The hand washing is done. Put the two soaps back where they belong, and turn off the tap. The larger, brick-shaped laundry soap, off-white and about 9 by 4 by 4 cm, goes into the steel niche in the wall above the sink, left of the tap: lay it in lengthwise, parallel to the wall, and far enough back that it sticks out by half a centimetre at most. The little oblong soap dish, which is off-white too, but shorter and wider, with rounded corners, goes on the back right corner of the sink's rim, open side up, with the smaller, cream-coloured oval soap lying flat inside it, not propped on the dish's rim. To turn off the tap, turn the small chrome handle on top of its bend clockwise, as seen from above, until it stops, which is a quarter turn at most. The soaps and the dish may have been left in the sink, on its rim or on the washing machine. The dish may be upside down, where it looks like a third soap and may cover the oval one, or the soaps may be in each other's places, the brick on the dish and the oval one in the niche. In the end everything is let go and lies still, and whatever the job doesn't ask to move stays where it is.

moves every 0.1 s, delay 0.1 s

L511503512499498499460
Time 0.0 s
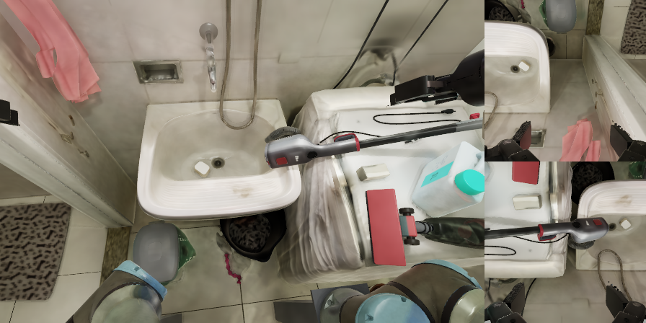C561 R582587334495587549401500489087 L398589314495589546401500490088

L523506524497496498460
L538511541495494496460
L544512548494493495473
L549513553494492494489
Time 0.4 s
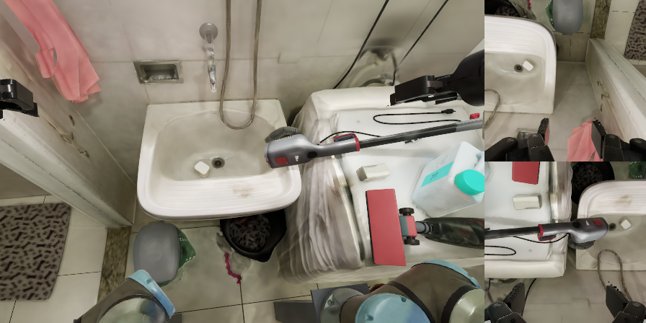C561 R582587334495587549401500489087 L409592326496591542401503484045

L549512553493492495495
L549512553493492495500
L549512554493492495500
L549513554494492494500
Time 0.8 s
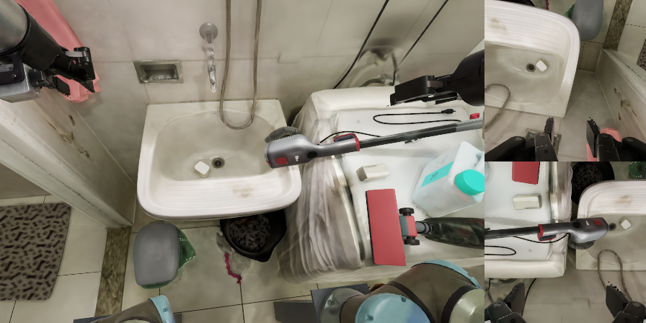C561 R582587334495587549401500489087 L429597347499595532404508472040

L549513554494492495500
L550513553494492495500
L550513553494492495500
L549514553493492494500
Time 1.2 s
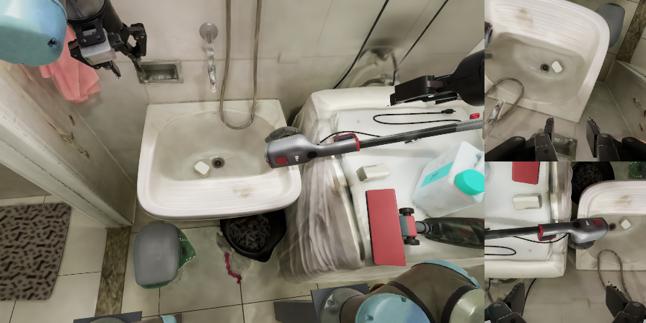C561 R582587334495587549401500489087 L444601364502597526408512463040

L549514554493492495500
L550514554493492495500
L550513553494492495500
L549514553494492494500
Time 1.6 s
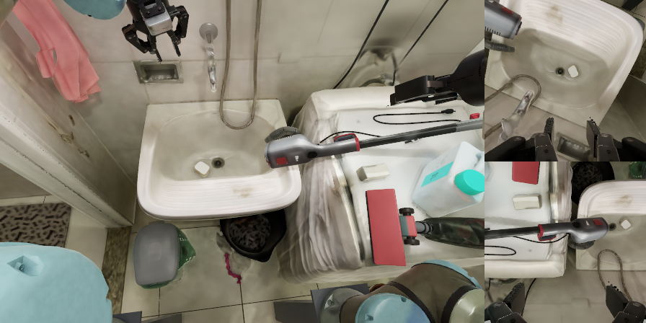C561 R582587334495587549401500489087 L462606383506598518413514453040

L549514553494492494500
L543513546494493495500
L537511539495494496500
L521506521497497498500
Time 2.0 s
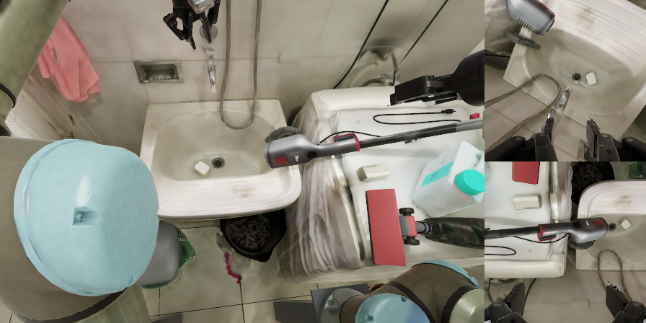C561 R582587334495587549401500489087 L478610400511599512419516444040

L510503510
hold
hold
hold
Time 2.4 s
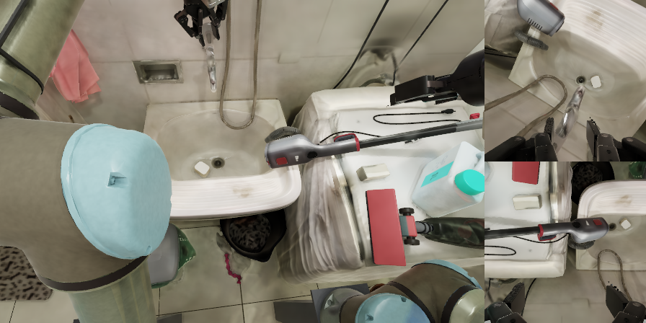C561 R582587334495587549401500489087 L480610402512599511419516443040

hold
L501504500500503501483
L501508499500505501483
L502511499501507501485
L502512498501507501500
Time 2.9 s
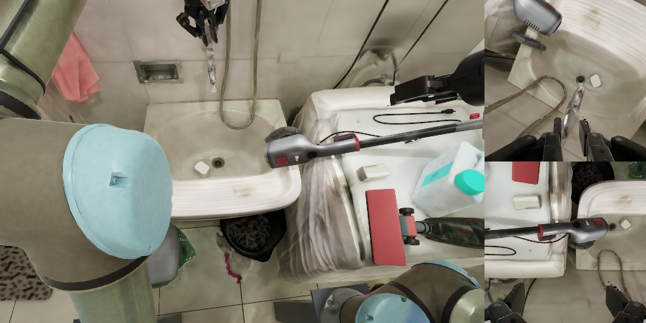C561 R582587334495587549401500489087 L480613402511599511416515447023

L502510498501508501500
L502509498501508501500
L501509499501508500500
L502509498501508500500
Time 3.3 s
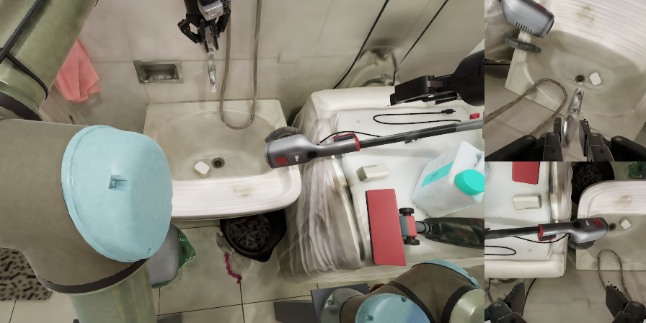C561 R582587334495587549401500489087 L481617402511599511411515457023

L502508498501506500500
L501509499501504501500
L501509500
L501509501
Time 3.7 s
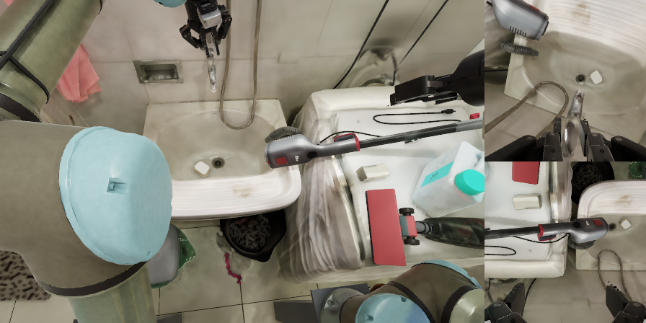C561 R582587334495587549401500489087 L482620402511599511409515462023

L501509501
L501510501
L498508500501512501500
L496505499503524503500
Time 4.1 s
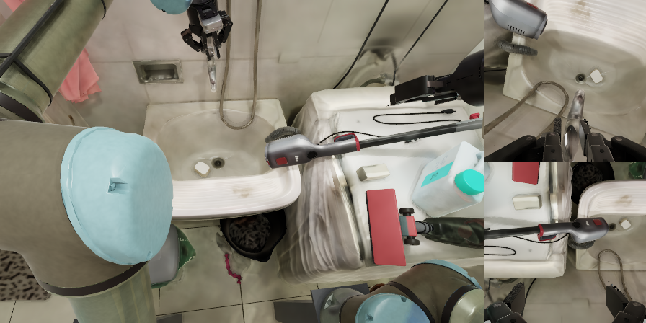C561 R582587334495587549401500489087 L482623402511599511408514464023

L494502498504534504500
L493501499504534504500
L492499500504534503500
L492500500504534503500
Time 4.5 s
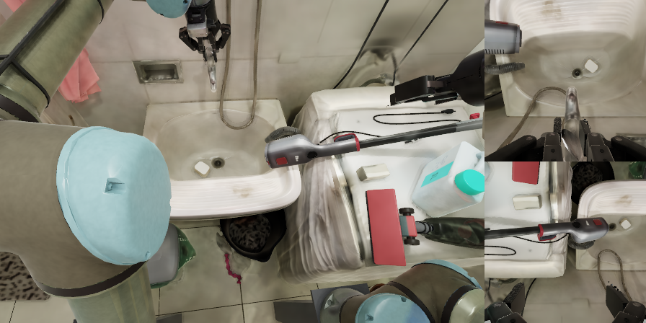C561 R582587334495587549401500489087 L480624402511599511401511506023

L491500501504534504500
L492500502504534504500
L492499503504534504500
L493500504504534504500
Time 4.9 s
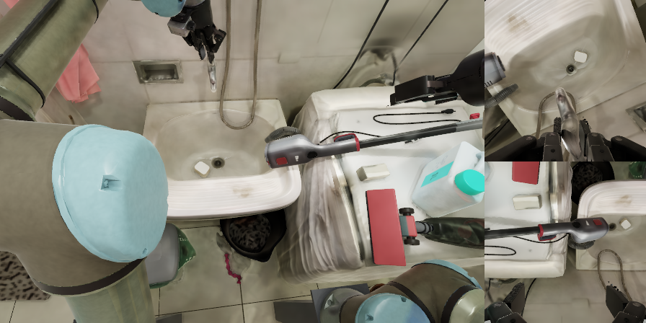C561 R582587334495587549401500489087 L478624402512599511412505548023

L493500505504534504500
L493500505504533504500
L494500505503528503500
L495500505503523503500
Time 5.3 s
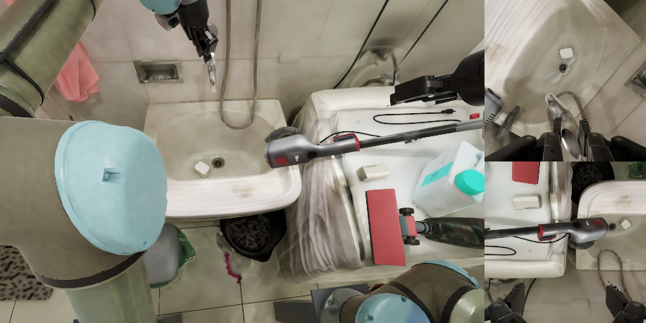C561 R582587334495587549401500489087 L476624403512599511442498581023

L497500504502517502500
L497500504502514502500
L497500504502511501500
L497500504502511501500
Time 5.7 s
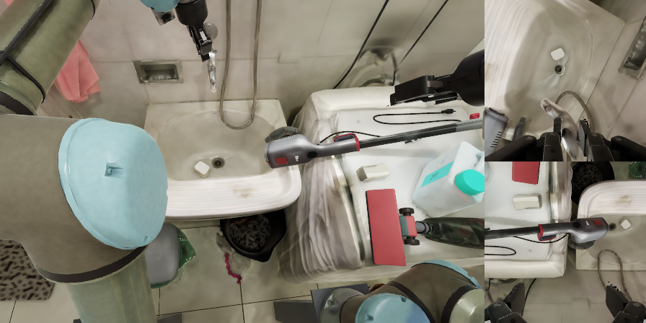C561 R582587334495587549401500489087 L475624404511599511456495590023

L498500503501507501500
L499500502
hold
hold
